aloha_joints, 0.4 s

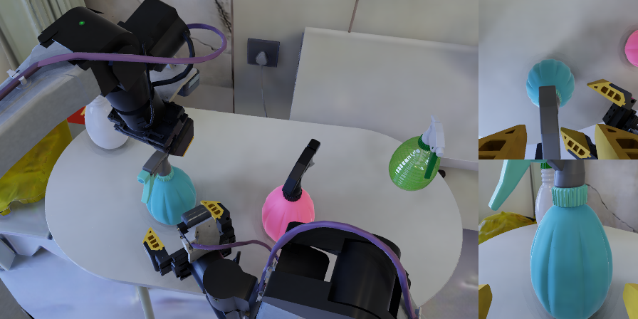R joints 73 127 41 82 37 5, 232 102 78, 81 58 -6, 58 -81 -4, 91. L joints -32 98 101 -79 1 -8, 298 119 226, 19 -14 -97, -41 -91 5, 45. Camera -107 -22 819, 53 3 -85, 6 -100 0
[-0.560, 1.713, 1.759, -1.383, 0.015, -0.147, 0.48, 1.270, 2.222, 0.722, 1.426, 0.647, 0.087, 0.98]

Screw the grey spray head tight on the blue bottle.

[-0.556, 1.735, 1.784, -1.481, 0.004, -0.175, 0.48, 1.265, 2.221, 0.728, 1.437, 0.657, 0.057, 0.99]
